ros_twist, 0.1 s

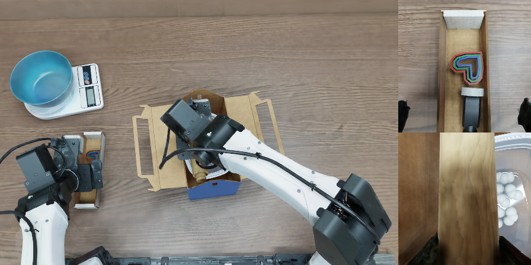R 294 36 131, 34 17 -92, 12 -98 -13, 36. L 253 322 81, 55 -1 -84, -1 -100 1, 82. Camera 26 22 900, 36 0 -93, -2 -100 -1

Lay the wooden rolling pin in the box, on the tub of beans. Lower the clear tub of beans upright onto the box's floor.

right_twist: {linear: {x: 0.000, y: 0.014, z: -0.037}, angular: {x: 0.31, y: -0.20, z: -0.06}}
right_gripper: {position: 0.025}
left_twist: {linear: {x: 0.000, y: 0.000, z: 0.000}, angular: {x: 0.00, y: 0.00, z: 0.00}}
left_gripper: {position: 0.082}
